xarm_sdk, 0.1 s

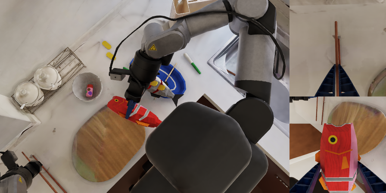R 264 -24 407, -24 66 -71, 26 -66 -70, 77. L 391 422 237, 21 0 -98, 0 -100 0, 5. Camera 141 30 1240, 15 -15 -98, -70 -71 0
right.set_servo_cartesian([264.4, -24.4, 406.8, -135.3, -0.9, 20.7])
right.set_gripper_position(648)
left.set_servo_cartesian([391.4, 422.3, 236.6, 179.7, -12.4, -0.1])
left.set_gripper_position(45)

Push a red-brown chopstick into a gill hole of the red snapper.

right.set_servo_cartesian([264.3, -24.3, 406.9, -135.3, -0.9, 20.8])
right.set_gripper_position(309)
left.set_servo_cartesian([398.1, 408.6, 239.5, 179.2, -12.9, -6.0])
left.set_gripper_position(0)
